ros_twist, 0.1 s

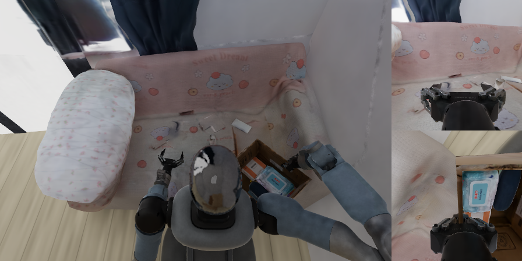R 271 -359 711, 32 15 -94, -64 76 -10, 10. L 425 197 575, 96 -18 -23, -18 -98 0, 104. Camera -176 33 1718, 54 3 -84, 2 -100 -3

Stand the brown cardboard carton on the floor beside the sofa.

right_twist: {linear: {x: -0.018, y: 0.004, z: -0.004}, angular: {x: 0.00, y: 0.00, z: 0.00}}
right_gripper: {position: 0.000}
left_twist: {linear: {x: 0.000, y: 0.000, z: 0.000}, angular: {x: 0.00, y: 0.00, z: 0.00}}
left_gripper: {position: 0.104}
